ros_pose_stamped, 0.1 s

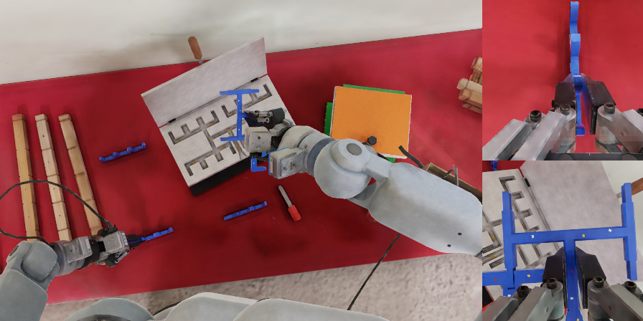R 443 108 319, 43 61 -67, 78 12 61, 10. L 167 326 29, 32 -59 -75, -88 -48 0, 8. Camera 122 68 1431, 20 3 -98, 16 -99 0
right_pose: {position: {x: 0.4427, y: 0.1076, z: 0.3188}, orientation: {x: 0.524, y: 0.747, z: 0.408, w: 0.001}}
right_gripper: {position: 0.0095}
left_pose: {position: {x: 0.1666, y: 0.3257, z: 0.0295}, orientation: {x: 0.804, y: -0.476, z: 0.306, w: 0.184}}
left_gripper: {position: 0.0078}

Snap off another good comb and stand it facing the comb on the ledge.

right_pose: {position: {x: 0.4427, y: 0.1075, z: 0.3187}, orientation: {x: 0.525, y: 0.747, z: 0.407, w: 0.001}}
right_gripper: {position: 0.0000}
left_pose: {position: {x: 0.1670, y: 0.3259, z: 0.0292}, orientation: {x: 0.803, y: -0.477, z: 0.307, w: 0.183}}
left_gripper: {position: 0.0000}
